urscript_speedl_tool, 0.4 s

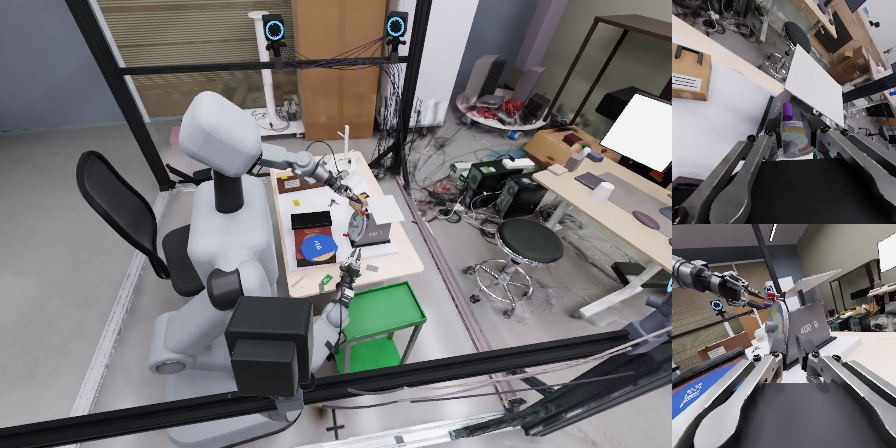R 98 975 819, 32 -13 94, 90 35 -26, 17. L 105 888 1024, 76 64 -10, 41 -60 -69, 26. Camera 1070, 1 71 71, 100 -1 0

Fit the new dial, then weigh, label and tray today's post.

speedl(in_tool([0.000, 0.000, 0.000, 0.00, 0.00, 0.00]), a=5) # right
rq_move(210) # right
speedl(in_tool([0.004, -0.001, 0.001, 0.02, 0.01, 0.00]), a=5) # left
rq_move(255) # left
